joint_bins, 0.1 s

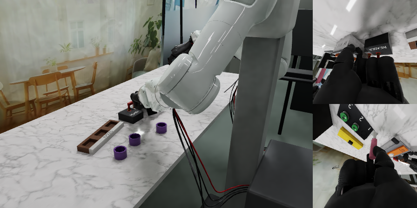R joints -100 -83 89 -128 -83 -22 53, 412 -168 184, 10 38 -92, -100 5 -8, 16, tips 8 -122 197, 5 -152 195, -9 -122 125, 3 -126 100, 12 -121 79. L joints 75 -41 -34 -99 39 7 4, 407 83 56, -3 -65 -76, 100 -5 0, 15, tips -15 130 215, -14 150 195, -22 125 120, -8 126 111, 4 126 102. Camera -162 904 496, 50 -77 -39, -84 -54 -1

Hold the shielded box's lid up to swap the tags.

128 128 128 128 128 128 128 1 128 128 128 128 128 128 128 128 128 128 128 128 128 128 128 128 128 128 128 128 128 128 9 128 128 128 128 128 128 128 128 128 128 128 128 128 128 128
